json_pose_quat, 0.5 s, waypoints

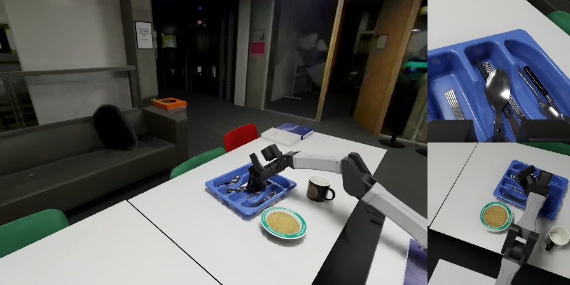R 661 12 26, 61 51 -60, 75 -62 24, 10. Camera 187 779 637, 62 -68 -39, -73 -68 2
{"arm": {"position": [0.661, 0.012, 0.026], "rotation": [0.087, -0.784, -0.430, -0.440], "gripper": 0.010}}

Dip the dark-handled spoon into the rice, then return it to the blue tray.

{"arm": {"position": [0.638, 0.039, 0.131], "rotation": [0.070, -0.808, -0.387, -0.439], "gripper": 0.000}}
